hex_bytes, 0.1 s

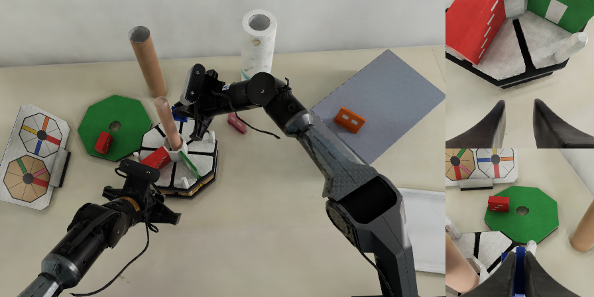R -104 669 380, -80 57 16, 20 0 98, 7. L -162 733 193, 18 89 43, 93 -1 -36, 23. Camera 865, -1 92 39, 100 2 0

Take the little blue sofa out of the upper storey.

800800800800800800FFF8057A68007AD806890C7F
